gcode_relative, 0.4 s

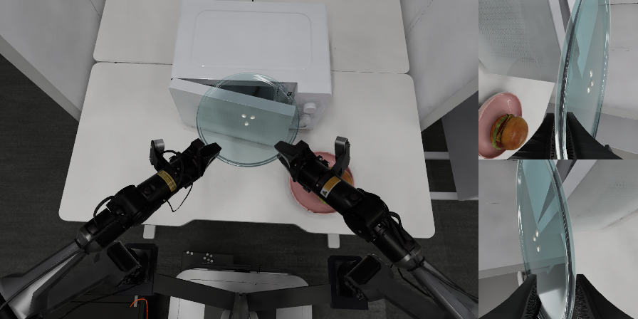R 256 -78 343, 66 65 -39, -28 -27 -92, 30. L 258 78 325, 67 -62 -40, 29 -28 91, 8. Camera 14 4 1000, 31 2 -95, 5 -100 -1

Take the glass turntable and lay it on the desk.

T1 G91 G1 X-14.3 Y-15.2 Z5.1 A-0.7 B0.4 C-0.3 S31.1
T2 G91 G1 X0.7 Y1.6 Z2.0 A-0.8 B0.1 C0.5 S0.0
